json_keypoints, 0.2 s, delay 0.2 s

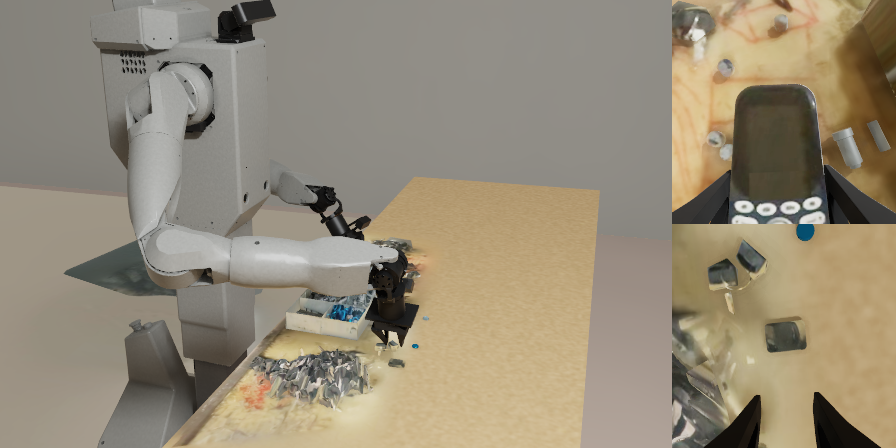R 601 -275 82, -1 32 -95, 100 -2 -2, 32. L 353 208 44, 59 -16 -79, -25 -97 1, 52. Camera 973 -1651 874, -33 88 -34, 94 35 0
{"right": {"points": [602.0, -312.4, 196.3, 574.9, -274.2, 82.8, 626.8, -275.0, 82.0]}, "left": {"points": [282.4, 227.2, 138.7, 344.0, 172.8, 44.1, 362.5, 242.7, 43.5]}}

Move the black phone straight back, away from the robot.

{"right": {"points": [602.0, -312.4, 196.3, 574.3, -274.2, 82.8, 627.3, -275.0, 82.0]}, "left": {"points": [338.9, 232.6, 156.4, 402.6, 182.2, 62.3, 419.0, 245.3, 62.2]}}
